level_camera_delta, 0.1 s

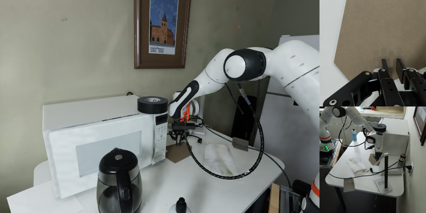R 141 526 895, 1 100 -2, -100 1 -3, 20. Camera 551, 1 30 95, 100 -4 0

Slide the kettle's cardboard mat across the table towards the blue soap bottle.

R496521509502500501499
